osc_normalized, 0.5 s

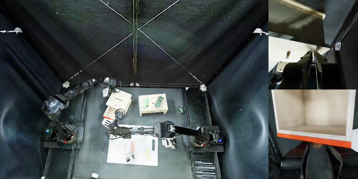R 97 179 55, 48 31 -82, -31 -81 -49, 24. L 322 144 120, 2 -68 -73, 100 3 0, 0. Camera -206 -7 1256, 44 1 -90, 2 -100 1

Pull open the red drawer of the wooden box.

[-0.004, 0.000, -0.005, 0.003, -0.005, 0.000, -0.50, -0.001, 0.000, 0.004, 0.000, 0.000, 0.000, 1.00]
